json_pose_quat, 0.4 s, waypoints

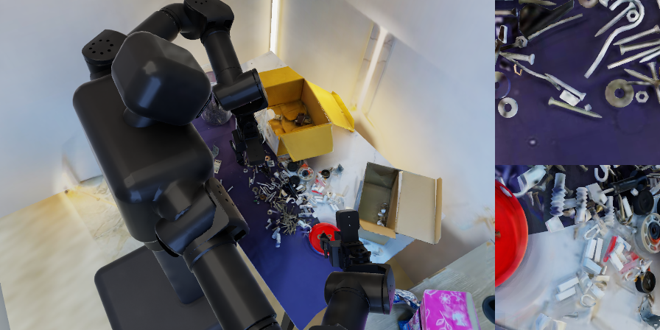R 354 -280 49, 24 62 -74, 93 -36 0, 26. L 293 86 23, 1 1 -100, -96 27 -1, 25. Camera -70 -553 1097, 27 48 -83, 86 -51 -1
{"right": {"position": [0.354, -0.280, 0.049], "rotation": [0.203, -0.771, -0.527, -0.295], "gripper": 0.026}, "left": {"position": [0.293, 0.086, 0.023], "rotation": [0.006, -0.603, 0.798, 0.001], "gripper": 0.025}}

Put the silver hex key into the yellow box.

{"left": {"position": [0.292, 0.085, 0.016], "rotation": [0.005, -0.602, 0.799, 0.000], "gripper": 0.026}}
